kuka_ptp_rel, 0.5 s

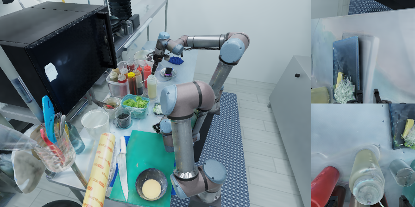R joints 70 -99 114 -118 -84 -24, 500 -363 265, 26 2 -96, -9 100 0, 87. L joints 31 -62 144 -220 -105 -77, 324 -55 69, 16 -75 -64, -14 62 -77, 18. Camera 174 803 1023, 19 -71 -68, -97 -26 0

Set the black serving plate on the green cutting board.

R: GRIP(87.6)
L: PTP_REL {A1 -3.27, A2 4.13, A3 -4.62, A4 -0.01, A5 3.61, A6 -3.19}
L: GRIP(17.4)
